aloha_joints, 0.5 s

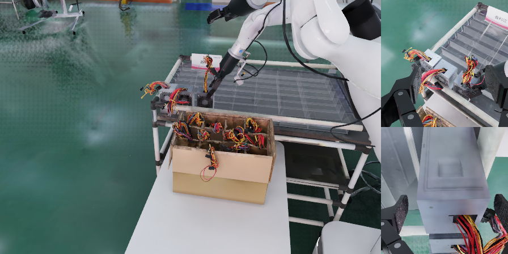R joints 130 -50 -110 67 -89 -54 -67, 608 -298 275, 46 6 -88, -10 99 2, 92. L joints -150 64 69 -78 86 68 -109, 546 -100 699, 58 -64 -51, -74 -67 0, 70. Camera 340 1029 1028, 21 -79 -58, -96 -26 0
[-2.613, 1.118, 1.209, -1.369, 1.498, 1.188, -1.905, 0.74, 2.268, -0.871, -1.922, 1.165, -1.551, -0.942, -1.168, 0.96]

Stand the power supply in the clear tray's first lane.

[-2.613, 1.118, 1.209, -1.369, 1.498, 1.188, -1.905, 0.73, 2.489, -0.724, -1.904, 1.275, -1.474, -1.142, -1.248, 0.97]
